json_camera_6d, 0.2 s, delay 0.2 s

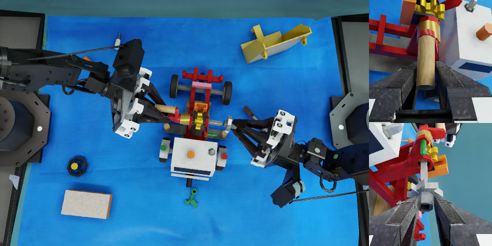R 112 10 541, -91 -37 17, 8 -58 -81, 15. L -39 -17 543, 83 38 40, -9 81 -57, 13. Camera 657, 1 -23 -97
{"right": {"position": [0.112, 0.010, 0.541], "rotation": [-0.406, 0.725, -0.556, 0.081, -0.577, -0.813], "gripper": 0.015}, "left": {"position": [-0.039, -0.017, 0.543], "rotation": [0.546, -0.442, -0.712, -0.091, 0.813, -0.575], "gripper": 0.013}}

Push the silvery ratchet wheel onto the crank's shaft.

{"right": {"position": [0.105, 0.008, 0.542], "rotation": [-0.408, 0.726, -0.554, 0.078, -0.576, -0.814], "gripper": 0.000}, "left": {"position": [-0.039, -0.016, 0.543], "rotation": [0.545, -0.442, -0.712, -0.090, 0.814, -0.574], "gripper": 0.000}}
